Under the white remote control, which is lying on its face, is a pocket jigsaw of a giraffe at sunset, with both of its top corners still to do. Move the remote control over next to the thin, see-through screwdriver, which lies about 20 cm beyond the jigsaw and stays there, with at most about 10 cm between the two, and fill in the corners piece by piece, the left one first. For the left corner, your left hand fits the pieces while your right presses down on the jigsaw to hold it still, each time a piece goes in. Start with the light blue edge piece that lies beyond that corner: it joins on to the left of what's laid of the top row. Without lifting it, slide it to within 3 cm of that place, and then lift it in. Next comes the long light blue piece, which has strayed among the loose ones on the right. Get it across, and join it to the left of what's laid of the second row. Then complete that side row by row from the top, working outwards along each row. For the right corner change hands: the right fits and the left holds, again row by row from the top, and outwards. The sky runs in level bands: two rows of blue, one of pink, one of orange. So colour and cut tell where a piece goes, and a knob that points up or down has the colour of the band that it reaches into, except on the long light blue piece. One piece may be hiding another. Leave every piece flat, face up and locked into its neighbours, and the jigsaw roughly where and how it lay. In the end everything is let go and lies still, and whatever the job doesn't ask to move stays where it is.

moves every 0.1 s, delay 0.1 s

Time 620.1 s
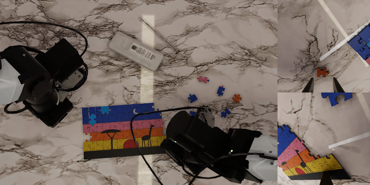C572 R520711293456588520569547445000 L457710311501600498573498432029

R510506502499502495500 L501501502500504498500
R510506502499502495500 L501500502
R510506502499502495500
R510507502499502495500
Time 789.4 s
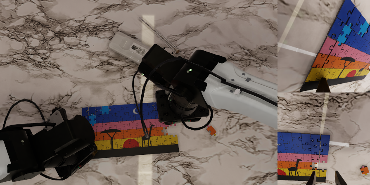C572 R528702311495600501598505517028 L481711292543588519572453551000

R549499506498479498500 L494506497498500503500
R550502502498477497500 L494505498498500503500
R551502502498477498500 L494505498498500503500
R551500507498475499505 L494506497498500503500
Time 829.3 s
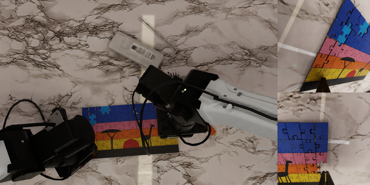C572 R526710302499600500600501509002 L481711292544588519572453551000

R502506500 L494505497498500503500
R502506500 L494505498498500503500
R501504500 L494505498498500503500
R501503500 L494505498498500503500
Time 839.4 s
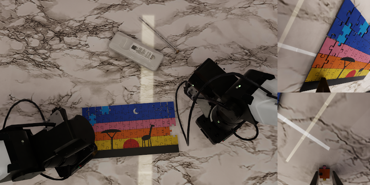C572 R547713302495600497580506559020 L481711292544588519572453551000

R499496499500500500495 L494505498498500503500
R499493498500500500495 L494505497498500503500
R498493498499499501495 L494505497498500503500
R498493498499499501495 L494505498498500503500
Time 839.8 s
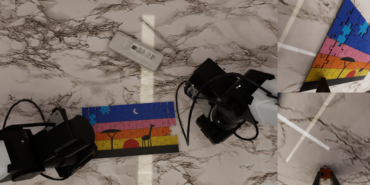C572 R547713302495600497580506559014 L481711292544588519572453551000

R498493498499499501495 L494505498498500503500
R499493499500500500495 L494505497498500503500
R499482499500500500495 L494505497498500503500
R498471500500500500508 L494505498498500503500
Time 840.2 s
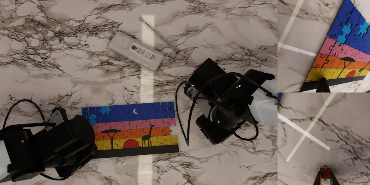C572 R548713302495600496580506559013 L481711292544588519572453551000

R488462503501504501500 L494505498498500503500
R476457507502509502500 L494505498498500503500
R464465508502514502500 L494505497498500503500
R457476505501518502500 L494505497498500503500
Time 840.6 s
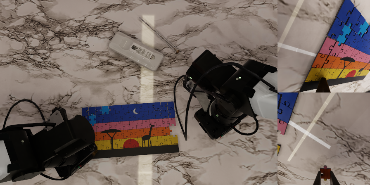C572 R543703305494600497583506555013 L481711292544588519572453551000

R459490502499518500500 L494505498498500503500
R462497495498522499500 L494505497498500503500
R464496492499524499500 L494505498498500503500
R470493492500521500500 L494505497498500503500
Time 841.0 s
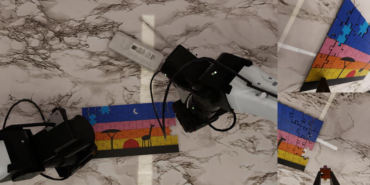C572 R531703305494600497591507541013 L481711292544588519572453551000

R477499492500521501500 L494505497498500503500
R486505493500521501500 L494505497498500503500
R490510493500520500500 L494505498498500503500
R491509494501515501500 L494505498498500503500
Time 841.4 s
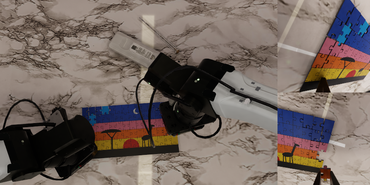C572 R526703303494600497597507525013 L481711292544588519572453551000

R494511496501513500500 L494505498498500503500
R497512498501511500500 L494505498498500503500
R498513499501510500500 L494505497498500503500
R498514499501509500500 L494505497498500503500
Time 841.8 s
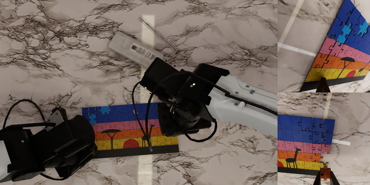C572 R525706302493600497599507515013 L481711292544588519572453551000

R498511499501507500500 L494505498498500503500
R498510500502505500500 L494505498498500503500
R499510500502503500500 L494505497498500503500
R500509499502502500500 L494505497498500503500
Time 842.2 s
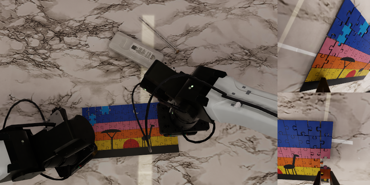C572 R525708302493600498599507510013 L481711292544588519572453551000

R500507499 L494505497498500503500
R500505499 L494505497498500503500
R499504500 L494505498498500503500
R500504499 L494505497498500503500
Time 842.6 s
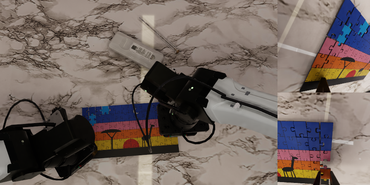C572 R525709302492600498599508510013 L481711292544588519572453551000

R500503499 L494505498498500503500
R500503499 L494505498498500503500
L494505497498500503500
L494505497498500503500
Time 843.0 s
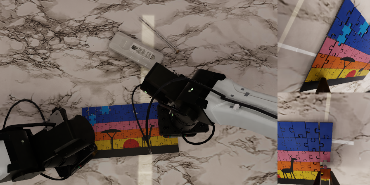C572 R525710302493600499599507509013 L481711292544588519572453551000

L494505498498500503500
L494505497498500503500
L494505498498500503500
L494505498498500503500
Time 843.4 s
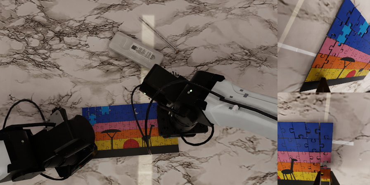C572 R525710302493600500599507509013 L481711292544588519572453551000

L494505497498500503500
R501501499 L494505498498500503500
R500503499 L494505497498500503500
R500504499 L494505497498500503500
R499504499 L494505498498500503500
R499504500 L494505497498500503500
R499503500 L494505498498500503500
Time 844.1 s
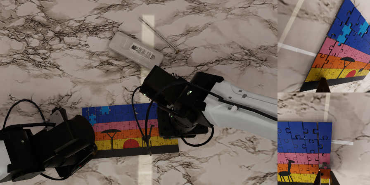C572 R525711302494600499599506509013 L481711292544588519572453551000

R499502501 L494505498498500503500
R499502501 L494505498498500503500
L494505497498500503500
L494505497498500503500
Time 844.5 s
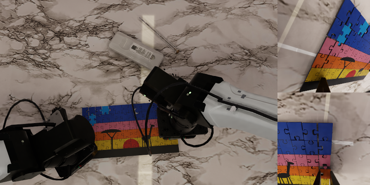C572 R525712302493600499599507509013 L481711292544588519572453551000

L494505498498500503500
L494505497498500503500
L494505498498500503500
L494505497498500503500
L494505498498500503500
L494505498498500503500
L494505497498500503500
L494505497498500503500
L494505497498500503500
L494505497498500503500
L494505497498500503500
R500498500500500500514 L494505498498500503500
R500496500500500500509 L494505498498500503500
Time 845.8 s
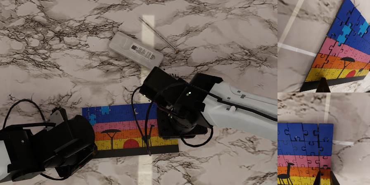C572 R525712302493600499599507509017 L481711292544588519572453551000

R500496500500500500506 L494505497498500503500
R500496500 L494505497498500503500
R500485500 L494505497498500503500
R500474500 L494505498498500503500
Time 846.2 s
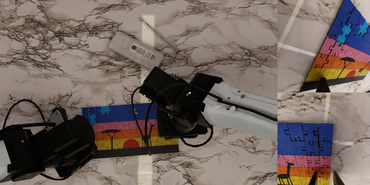C572 R525712302493600499599507509023 L481711292544588519572453551000

R500465500 L494505497498500503500
R497456502 L494505497498500503500
R495458503502500503500 L494505497498500503500
R496463503502500503500 L494505498498500503500
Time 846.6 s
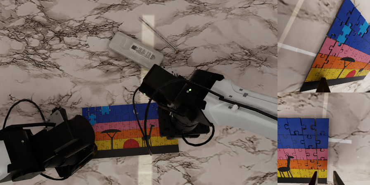C572 R525707302495600498599505509023 L481711292544588519572453551000

R498477502 L494505497498500503500
R497486502 L494505498498500503500
R495489503502500503500 L494505497498500503500
R495492504502500503500 L494505497498500503500
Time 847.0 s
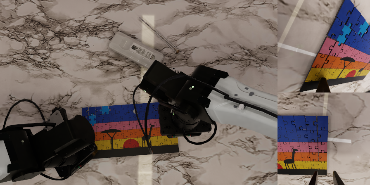C572 R526705301496600498600504509023 L481711292544588519572453551000

R495495503502500503500 L494505497498500503500
R495498503 L494505498498500503500
R495498503 L494505497498500503500
R496498502 L494505497498500503500
R498498501 L494505498498500503500
R499498501 L494505497498500503500
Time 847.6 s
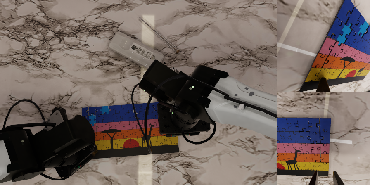C572 R525705302494600499599506509023 L481711292544588519572453551000

R499498500 L494505497498500503500
R499497501 L494505498498500503500
R499497501 L494505497498500503500
R500497500 L494505498498500503500
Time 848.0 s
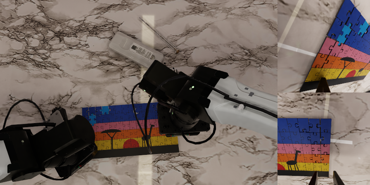C572 R525705302494600499599506509023 L481711292544588519572453551000

R499497500 L494505497498500503500
R500497500 L494505497498500503500
R500497500 L494505497498500503500
R499497500 L494505498498500503500
R500498500 L494505497498500503500
L494505497498500503500
L494505497498500503500
L494505497498500503500
